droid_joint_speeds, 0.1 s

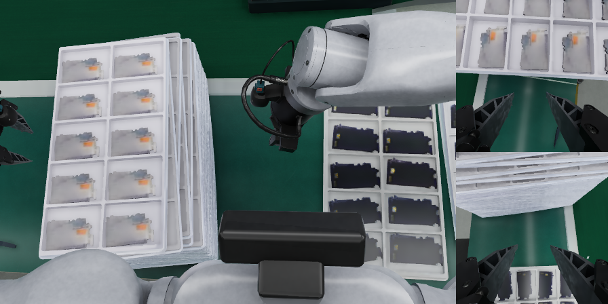R joints 17 -61 -32 -110 81 41 12, 348 30 179, 7 35 -94, 100 -7 5, 54. L joints 19 4 -9 -86 -18 -4 -80, 305 475 194, 5 -27 -96, -99 -13 -1, 55. Camera -16 1 1002, 36 12 -93, 4 -99 -11

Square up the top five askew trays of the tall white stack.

[-0.03, -0.26, 0.00, 0.20, -0.06, -0.03, 0.12, 0.35, 0.03, -0.05, 0.04, 0.05, 0.00, -0.04, 0.04, 0.35]
